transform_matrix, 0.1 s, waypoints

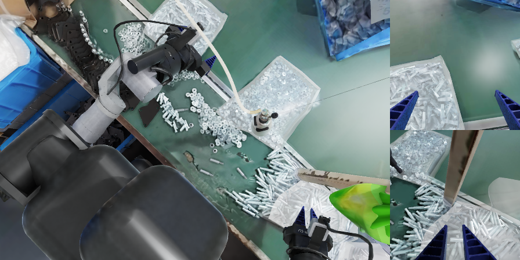R 285 -306 157, 66 36 -66, 51 -86 4, 21. L 439 231 113, 81 -10 -58, -13 -99 -1, 103. Camera 184 7 1171, 5 6 -100, 69 -72 -1
right matrix: 0.555 0.505 0.661 0.285 0.356 -0.862 0.360 -0.306 0.752 0.036 -0.658 0.157; gripper: 0.021
left matrix: 0.569 -0.134 0.811 0.439 -0.089 -0.991 -0.101 0.231 0.817 -0.014 -0.576 0.113; gripper: 0.103

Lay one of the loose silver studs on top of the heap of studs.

right matrix: 0.556 0.561 0.613 0.290 0.421 -0.826 0.374 -0.289 0.716 0.050 -0.696 0.129; gripper: 0.019
